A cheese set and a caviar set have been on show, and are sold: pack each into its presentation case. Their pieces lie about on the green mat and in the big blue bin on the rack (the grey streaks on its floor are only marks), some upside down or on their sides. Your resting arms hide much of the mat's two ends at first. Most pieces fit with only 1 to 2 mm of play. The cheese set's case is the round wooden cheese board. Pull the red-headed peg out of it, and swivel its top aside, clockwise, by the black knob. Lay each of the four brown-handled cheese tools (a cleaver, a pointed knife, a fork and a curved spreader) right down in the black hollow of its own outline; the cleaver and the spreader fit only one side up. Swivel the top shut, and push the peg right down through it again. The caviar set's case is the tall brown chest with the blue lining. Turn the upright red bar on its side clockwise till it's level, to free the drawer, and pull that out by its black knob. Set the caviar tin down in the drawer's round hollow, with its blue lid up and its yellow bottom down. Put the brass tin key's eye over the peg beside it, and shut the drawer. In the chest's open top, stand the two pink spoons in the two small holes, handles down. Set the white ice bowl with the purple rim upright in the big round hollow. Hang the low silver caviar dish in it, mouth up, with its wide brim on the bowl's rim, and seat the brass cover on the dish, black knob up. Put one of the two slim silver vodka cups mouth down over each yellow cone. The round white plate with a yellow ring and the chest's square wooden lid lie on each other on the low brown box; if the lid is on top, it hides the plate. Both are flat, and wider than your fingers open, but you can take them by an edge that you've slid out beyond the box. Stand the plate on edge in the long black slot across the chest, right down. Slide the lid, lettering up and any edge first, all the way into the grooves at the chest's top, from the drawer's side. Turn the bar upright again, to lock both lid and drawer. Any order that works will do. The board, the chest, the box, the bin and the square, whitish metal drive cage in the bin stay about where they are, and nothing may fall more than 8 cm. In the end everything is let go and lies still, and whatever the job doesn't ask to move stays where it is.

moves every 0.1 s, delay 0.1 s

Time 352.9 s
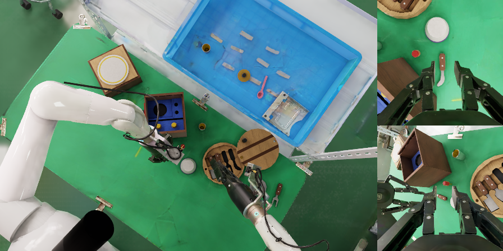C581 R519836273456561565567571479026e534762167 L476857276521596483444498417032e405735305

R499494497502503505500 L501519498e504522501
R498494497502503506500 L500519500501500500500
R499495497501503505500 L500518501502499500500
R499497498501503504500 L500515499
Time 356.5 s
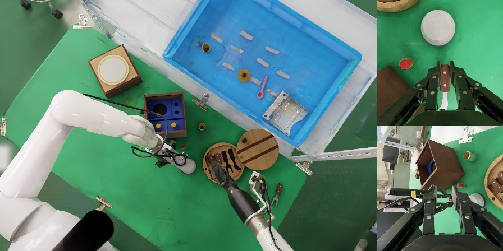C581 R518830271453550573553582478026e533765161 L479876275519597487445500416015e410754303

hold
hold
L500485497496496499490
L500470495491492499490
L501467497490491499490
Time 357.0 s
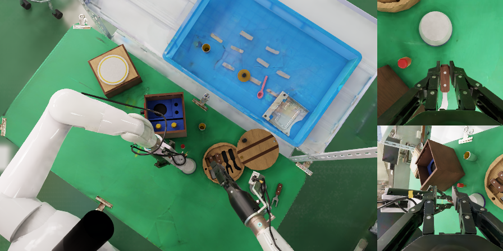C581 R518830271453550573553582478026e533765161 L479872274520597484448496415015e409753304

L501467496490491499490
L500465495490491499490
L501466497490491499490
L501466496490491498490e482498506
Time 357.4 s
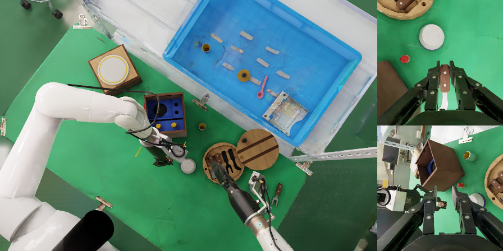C581 R518830271453550573553582478026e533765161 L479858271524593473459484410015e402749307

L501464495489491498490
L500466495489492498490
L501466496490493497490
L501464495489493497490
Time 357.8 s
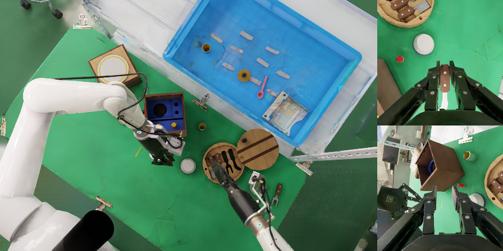C581 R518830271453550573553582478026e533765161 L479844269530587462469471409015e394748310

L501464496489493497490
L501464496489493497490
L501463495489493496490
L501464495489493496490
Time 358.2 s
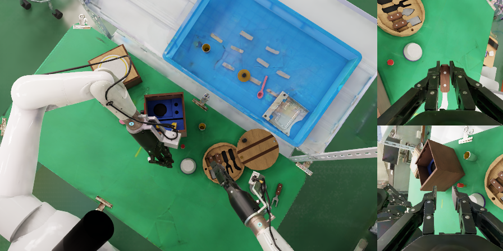C581 R518830271453550573553582478026e533765161 L480829267538579452476458412015e387747311

L501465496487493496490
L503463497485492495490
L503474499489494496490
L505479502489493497490
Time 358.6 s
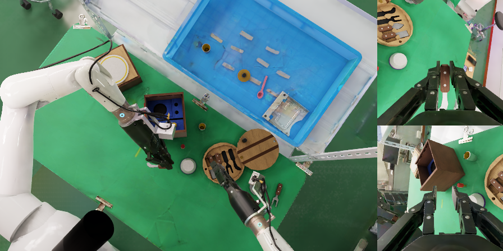C581 R518830271453550573553582478026e533765161 L481815265548567443482444419015e379749312

L508478504486491496490
L511480507484488496490
L512484508484488497490
L514487511484488497490
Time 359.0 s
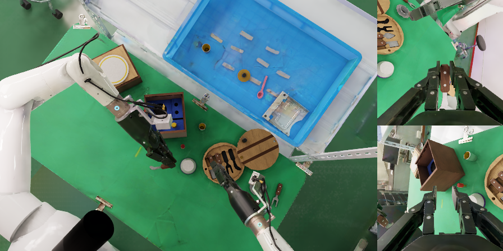C581 R518830271453550573553582478026e533765161 L484807267559552438488430430015e373755312

L515490513484487497490
R495490501503503506500 L516494514484487497490
R491479501506505513500 L516495514484487498490
R489477498506506516505 L517496515484488498490
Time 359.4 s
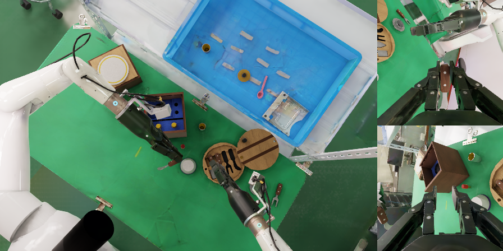C581 R516826272452545576548585480026e532766159 L490803272571535440496416446015e368764310

R488478498506505516505 L517497515484488498490
R488478498507505516500 L517499516483488498490
R488479499507504517500 L517499515483489498490
R492489498504502510500 L511500510490493499490
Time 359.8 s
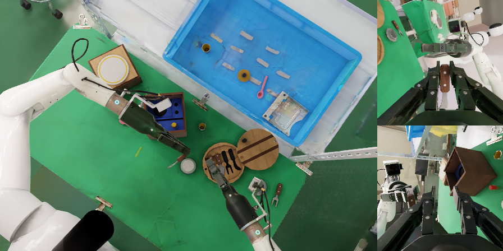C581 R512816273450525583526596486030e530771155 L497802278582519446501405467015e366773307

R492490499504501509500 L509499507491495499490
R492485500505502510500 L511497509489494498490
R490486499504502510500 L511500509489493499490
R493493499502501506500 L507499505494496499490
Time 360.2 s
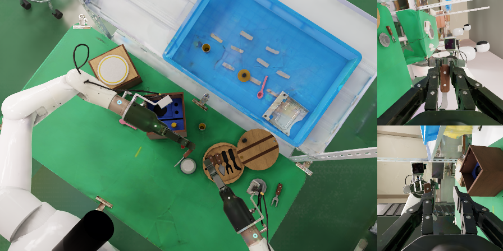C581 R509810273450513586512599492030e528775154 L501802282587510451502402482015e366779305

R497495499502501505500 L505499504495497499490
R497493500503500505500 L506498505494497499490
R495492499503500506500 L506500505494497499490
R495492500503500505500 L506499505495497499490
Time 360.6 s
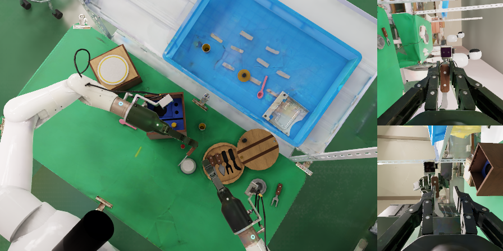C581 R508808273451506587504600495030e527777153 L503802284589505455501400490015e366782303

R495493499502500505500 L506500504495497499490
R495493500502500505500 L506499504495497499490
R495494500502500504500 L504499504496498500490
R496497499 L502499503
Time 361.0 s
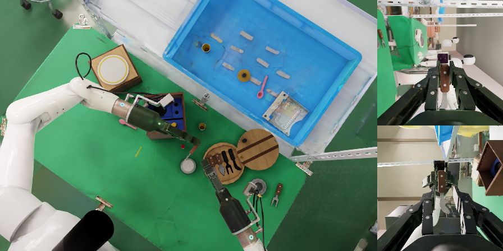C581 R506805273451500587498600499030e526779154 L505802286591501458500400497015e366785302

R498499499 L502499502
R498499499
hold
hold
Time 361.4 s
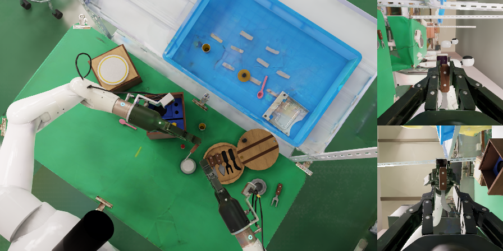C581 R505804273451499587496600499030e526780154 L505802287591501458500400498016e366785302

hold
hold
R496499508500499500500
R492499515499498500500
R489498517
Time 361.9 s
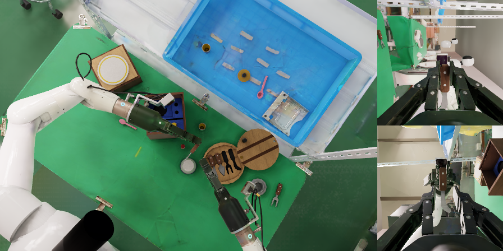C581 R505804274450499587496600499030e526780154 L505802287591501458500400498016e366785302

R491499513500498500500
R493500510
R493500509
R494500508
